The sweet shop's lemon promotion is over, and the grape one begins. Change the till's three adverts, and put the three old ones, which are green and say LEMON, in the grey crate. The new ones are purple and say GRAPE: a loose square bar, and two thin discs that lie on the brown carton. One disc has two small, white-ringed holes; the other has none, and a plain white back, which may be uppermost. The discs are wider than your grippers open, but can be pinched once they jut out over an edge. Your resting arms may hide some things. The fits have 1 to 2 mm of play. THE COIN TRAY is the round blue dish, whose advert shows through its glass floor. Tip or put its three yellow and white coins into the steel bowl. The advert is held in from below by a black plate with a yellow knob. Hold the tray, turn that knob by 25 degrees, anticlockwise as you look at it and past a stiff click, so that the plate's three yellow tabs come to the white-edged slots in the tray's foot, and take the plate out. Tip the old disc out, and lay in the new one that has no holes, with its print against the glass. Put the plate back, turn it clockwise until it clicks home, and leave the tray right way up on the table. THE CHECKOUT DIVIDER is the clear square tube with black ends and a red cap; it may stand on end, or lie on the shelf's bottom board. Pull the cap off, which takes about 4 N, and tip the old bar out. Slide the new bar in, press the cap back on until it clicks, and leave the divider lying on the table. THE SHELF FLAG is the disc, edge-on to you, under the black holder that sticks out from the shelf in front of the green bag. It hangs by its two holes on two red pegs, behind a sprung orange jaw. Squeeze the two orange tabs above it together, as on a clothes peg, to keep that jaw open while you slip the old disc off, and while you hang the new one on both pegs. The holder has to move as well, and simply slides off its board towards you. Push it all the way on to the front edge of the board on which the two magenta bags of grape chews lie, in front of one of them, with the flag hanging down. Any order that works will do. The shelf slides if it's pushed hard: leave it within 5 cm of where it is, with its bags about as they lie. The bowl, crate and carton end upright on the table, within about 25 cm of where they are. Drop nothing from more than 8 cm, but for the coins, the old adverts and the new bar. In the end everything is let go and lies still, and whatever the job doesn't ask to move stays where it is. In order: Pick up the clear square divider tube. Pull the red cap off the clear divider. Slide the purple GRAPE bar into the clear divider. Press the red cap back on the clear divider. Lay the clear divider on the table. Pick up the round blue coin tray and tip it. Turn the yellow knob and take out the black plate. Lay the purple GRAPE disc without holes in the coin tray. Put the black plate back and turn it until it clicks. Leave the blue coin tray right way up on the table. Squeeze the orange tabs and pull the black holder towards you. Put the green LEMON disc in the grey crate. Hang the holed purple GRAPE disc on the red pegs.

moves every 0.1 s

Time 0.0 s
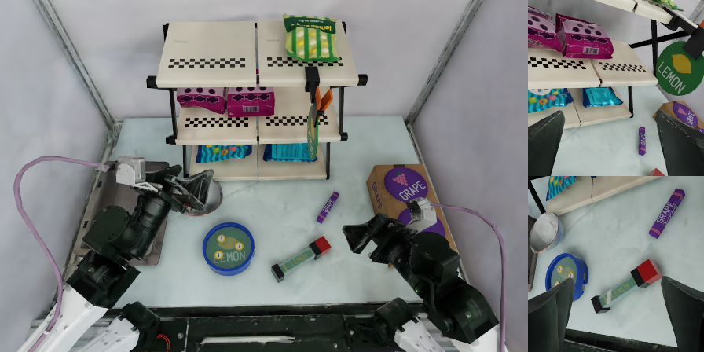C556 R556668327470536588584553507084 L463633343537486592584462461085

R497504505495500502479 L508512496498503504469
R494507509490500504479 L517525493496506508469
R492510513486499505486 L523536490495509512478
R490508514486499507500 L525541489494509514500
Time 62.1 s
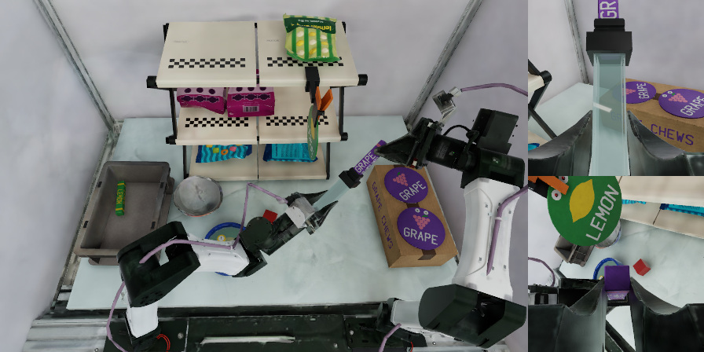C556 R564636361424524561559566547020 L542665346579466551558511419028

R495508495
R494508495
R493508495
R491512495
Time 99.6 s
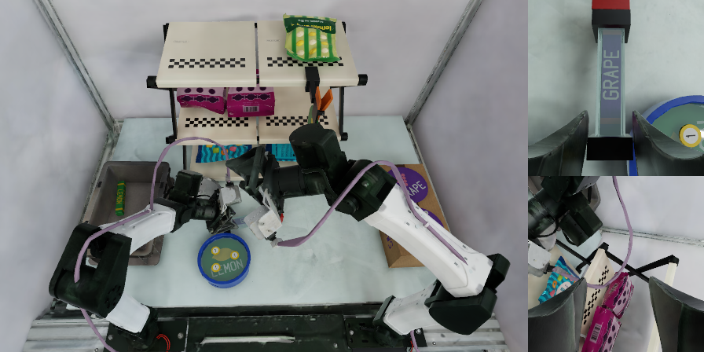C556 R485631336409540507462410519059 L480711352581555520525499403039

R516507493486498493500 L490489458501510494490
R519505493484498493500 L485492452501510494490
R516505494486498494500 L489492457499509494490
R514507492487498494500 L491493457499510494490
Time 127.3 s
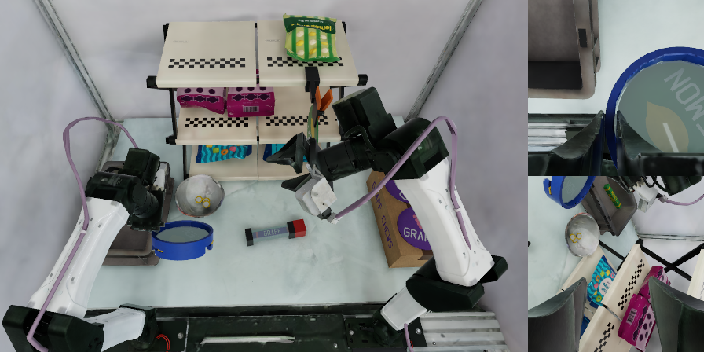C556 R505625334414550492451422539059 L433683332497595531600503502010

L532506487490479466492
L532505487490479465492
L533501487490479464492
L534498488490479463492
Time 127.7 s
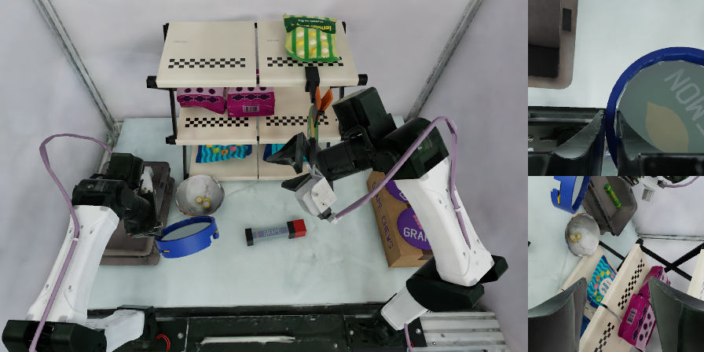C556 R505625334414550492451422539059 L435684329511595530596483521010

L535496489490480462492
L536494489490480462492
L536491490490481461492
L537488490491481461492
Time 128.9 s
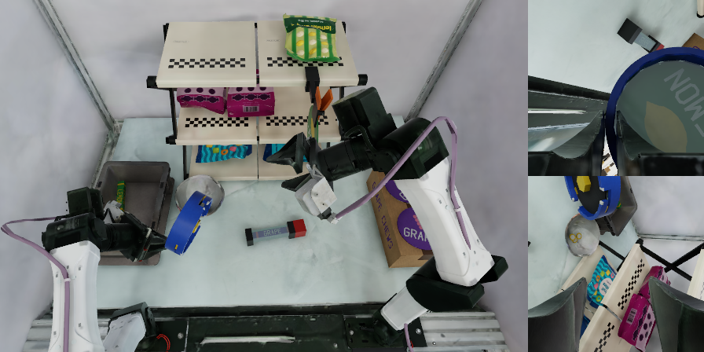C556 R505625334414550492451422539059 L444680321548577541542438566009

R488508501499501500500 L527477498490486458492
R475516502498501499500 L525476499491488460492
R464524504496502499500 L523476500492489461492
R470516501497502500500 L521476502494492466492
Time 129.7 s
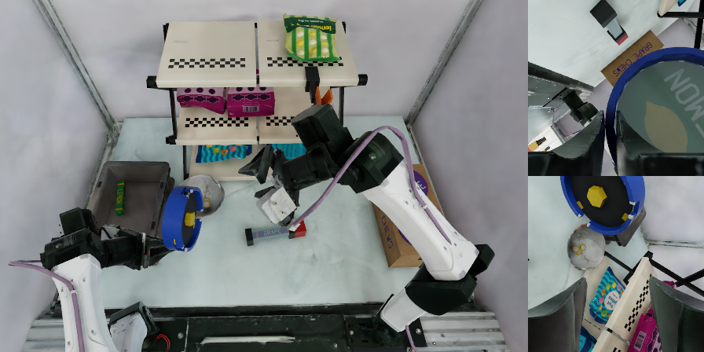C556 R490635334415552490449425542059 L447680319559565547507437578009

R467519507496504500500 L515475503495492467492
R466523507496505499500 L514474504495492466492
R461526505495504499500 L513476504495491464492
R467522503496503499500 L513476504496492466492
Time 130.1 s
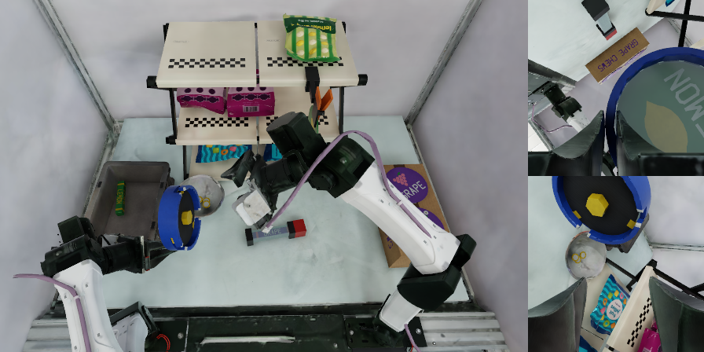C556 R481641335416553490448427544059 L448680319562560550494440580009

R471520505496504500500 L512475504497493468492
R476516504497504500500 L511473505498494469492
R477514502497503501500 L510473506498494469492
R478514500497502500500 L510474506498495470492
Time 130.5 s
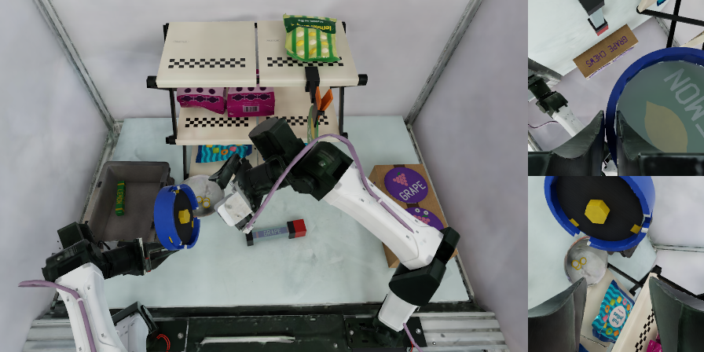C556 R474645336416553491449428547059 L448680319564557552485443581009

R481514500497502500500 L510474505499495471492
R484513500497502500500 L509474505500496473492
R486510499 L508474505500496473492
R487510499 L508474506500496473492
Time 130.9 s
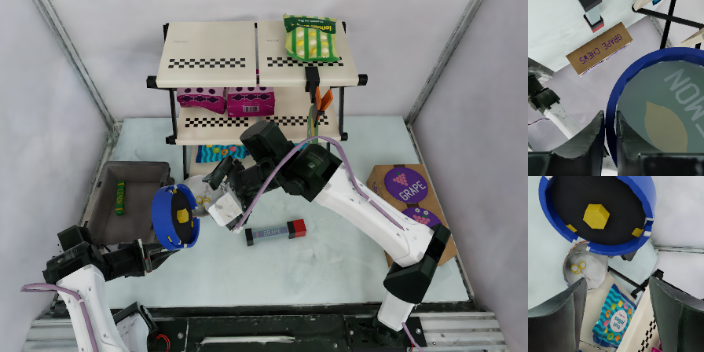C556 R471647336416553491450428548059 L448680318564555553480445581009

R487512498 L508474506500496473492
R486513498498502499500 L508474506500496474492
R488512497497502499500 L508473506501497475492
R491510498 L508473506502498476492
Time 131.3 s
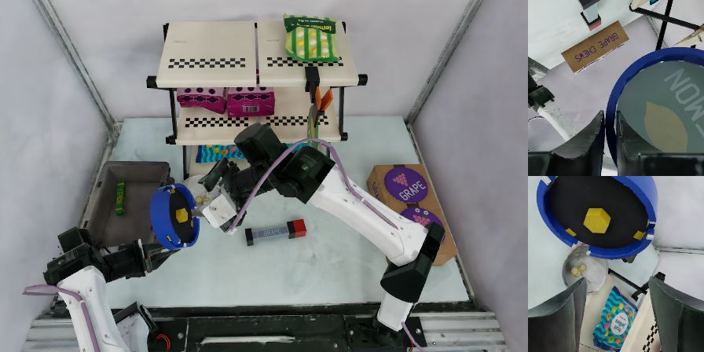C556 R468649336416554491449429549059 L448679318565554554477447581009

R494507498 L508474506502498476492
R495505498 L508474506502498476492
R495504498 L507475505502499478492
R496504498 L506476505504499481492
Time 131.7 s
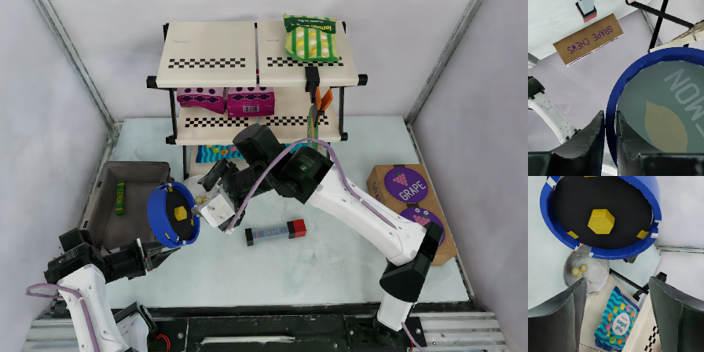C556 R468649336416554492450429549059 L449679319568550554470452582009

R496505498 L506477504506500485492
R497505498 L506478502507501488492
R498503499 L505481501508501491492
L505484501507501493492
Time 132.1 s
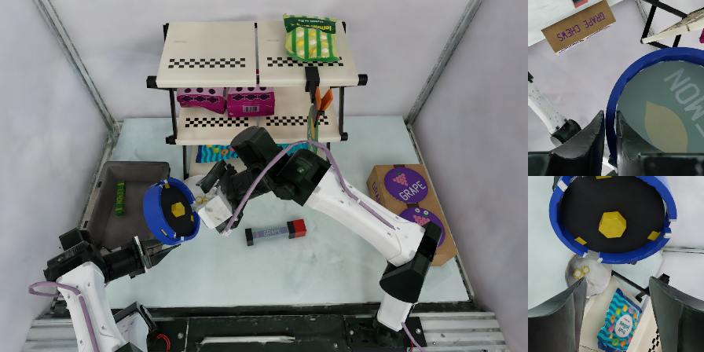C556 R467650336416554492450430551059 L449676320571543555466453581009

L503488501506501495492
L502491500505501497492
L502495500503501498492
L501498500
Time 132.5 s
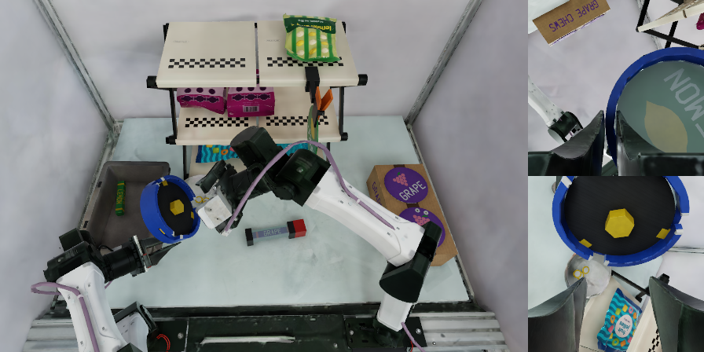C556 R467650336416553492450430551059 L450673320573538556464451579009

hold
hold
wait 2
R494503499494503500500
R487505499488507500500
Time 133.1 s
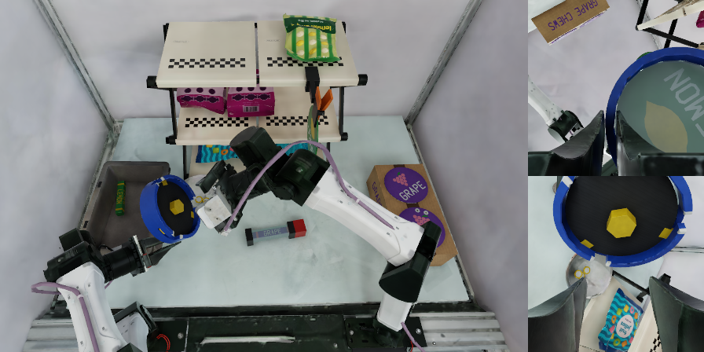C556 R466651336416554491450431553059 L450673320574537557464451579009

R480507499483511500500
R476503499481514501500
R476496500481515503500
R477491501481516504500
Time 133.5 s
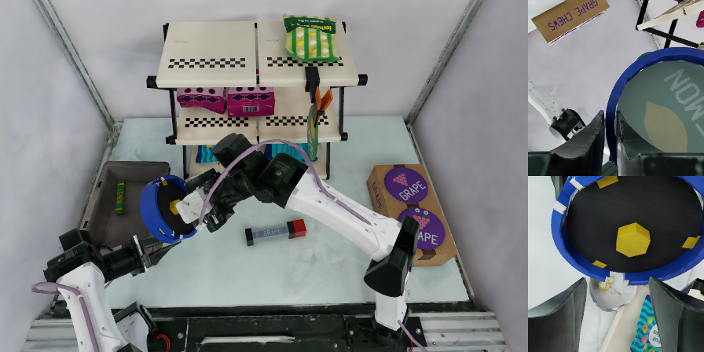C556 R460658334418556490454445570059 L450673320574537557464451579009

R479490502484514504500
R481491502487512504500
R487491501491509504500
R489491501495506504500
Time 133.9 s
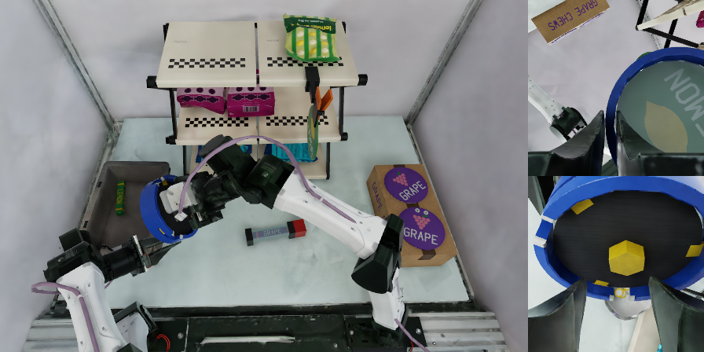C556 R455660334417555491462456581059 L450673320574537557464451579009

R490488501498504504500
R489489502500502504500
R488490502501501504500
R488490502502501504500
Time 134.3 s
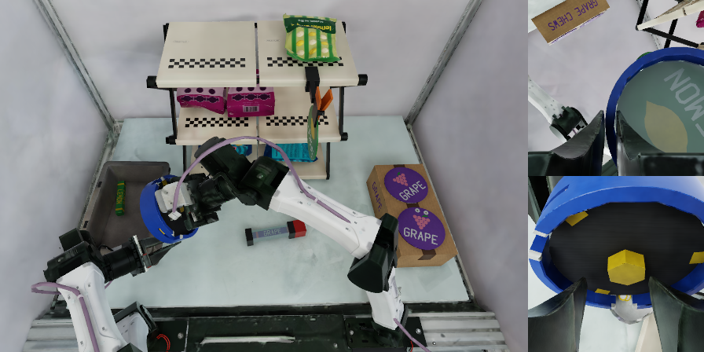C556 R452661334417555492463458583059 L450673320574537557464451579009

R489489502502501504500
R491487502502501504500
R493485502502501504500
R494485501503500504500
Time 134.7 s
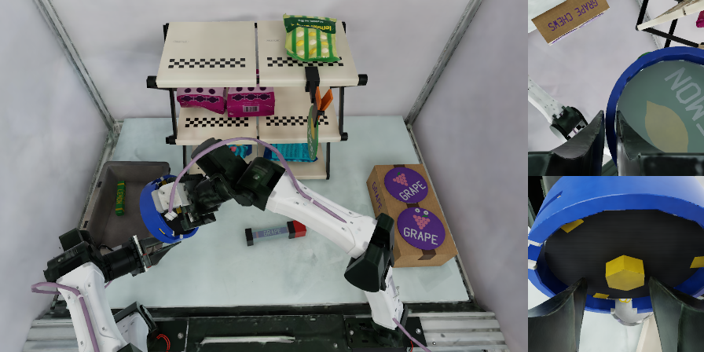C556 R451662334417555492464458583059 L450673320574537557464450579009

R495486501503500504500
R495487500502500504500
R496487500502499504460
R496487500502499504460
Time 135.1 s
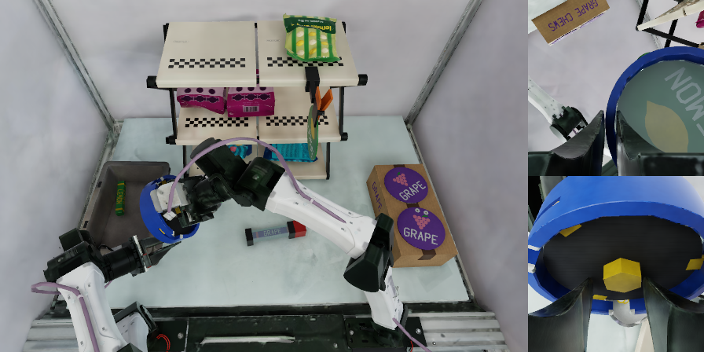C556 R450660335416554493465456583039 L450673320573537557464450579009

R497489500502500503460
R499494499500499502469
R499494499500499502469
R499494499500499502469
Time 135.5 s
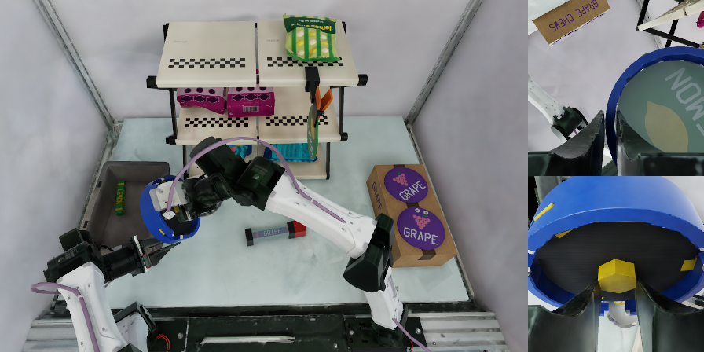C556 R450660335416554494465456583031 L450673320573537557465450579009

R499494499
R499495499
R499494499
R499495499
R499495499
R499495499
R499495499
R499495499
R499495499
R499495499
R499495499
R499495499
R499496499
R499496499
R500496499
R499497499
R499497500
R500497500
R500497500
R499497500
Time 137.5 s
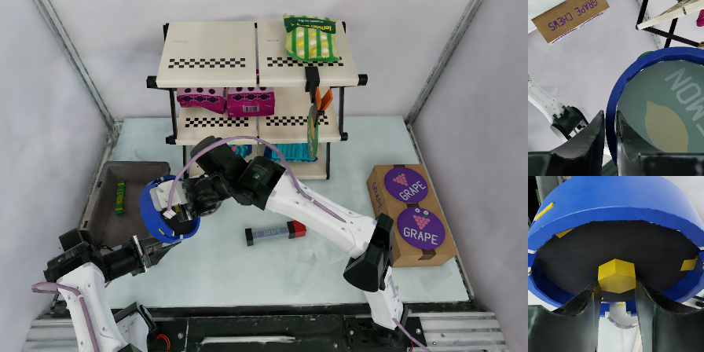C556 R450659335416553493465456583031 L450673320574537557464450579009

R500497500
R500497500
R500497500
R499497500
R500497500507497501490
R500498500512493501490
R500498499518490501490
R500499499522488501490
R501499498524487501490
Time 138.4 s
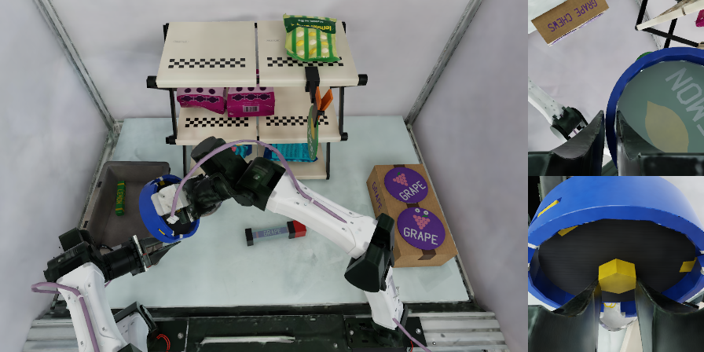C556 R449659335415552492462450577030 L450673320573537557464450579009

R502499497526486501490
R502499498527486500490
R503499497528485500490
R503499497528486499490
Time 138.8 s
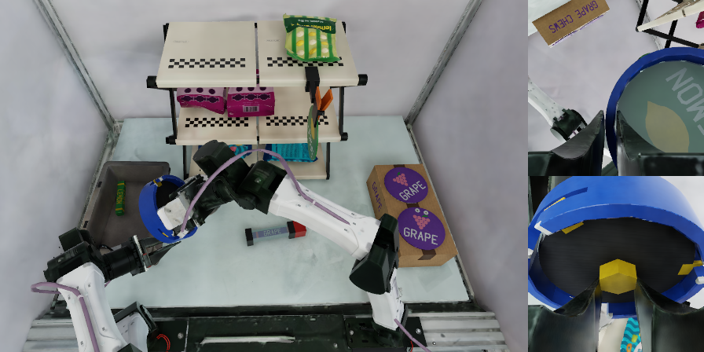C556 R449660335415551491454434560030 L450673320573538557465450579010

R504499496528486500490
R504499496525488499490
R504499496522490499490
R504499497509498498490
